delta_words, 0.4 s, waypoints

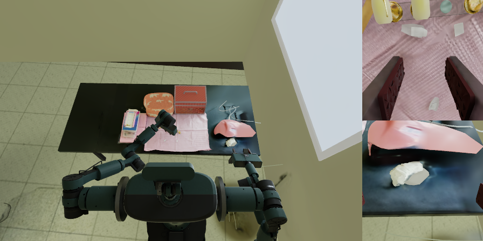R 374 1185 427, 0 61 79, 100 3 -2, 86. L -92 1272 598, 7 100 5, 81 -3 -59, 32. Camera 1308, 0 88 48, 100 0 0

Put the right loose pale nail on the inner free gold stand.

R right 1 up 3 away 1 L right 5 down 9 away 17 ccw 4 tipleft 2 open 1
